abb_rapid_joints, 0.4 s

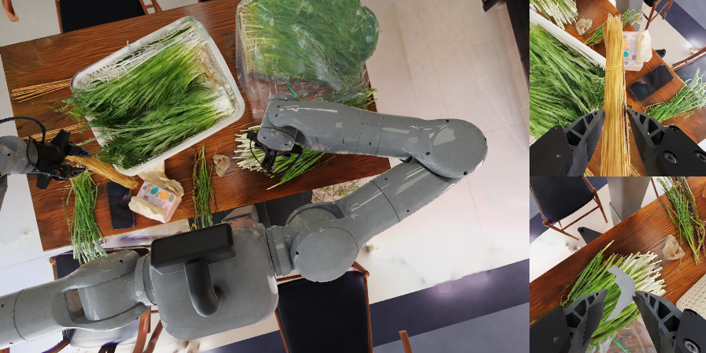R joints -159 20 150 -139 7 6 76, 220 -174 145, -12 7 -99, 52 85 0, 43. L joints 83 12 -83 -114 -21 -20 -83, 294 325 215, -6 -22 -97, -76 64 -9, 31. Camera 131 -125 1019, 2 -1 -100, -23 -97 0
T_ROB_R: MoveAbsJ [-159.3,19.6,150.3,-139.4,7.2,5.5,75.6], vmax, fine, tool0;
T_ROB_R: g_MoveTo 43.1;
T_ROB_L: MoveAbsJ [82.7,11.5,-83.4,-113.7,-20.8,-20.0,-83.5], vmax, fine, tool0;
T_ROB_L: g_MoveTo 31.2;

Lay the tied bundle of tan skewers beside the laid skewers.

T_ROB_R: MoveAbsJ [-158.3,41.8,150.1,-142.5,13.5,13.8,66.2], vmax, fine, tool0;
T_ROB_R: g_MoveTo 0.0;
T_ROB_L: MoveAbsJ [89.1,13.7,-83.6,-91.5,-23.0,-21.6,-78.4], vmax, fine, tool0;
T_ROB_L: g_MoveTo 0.0;
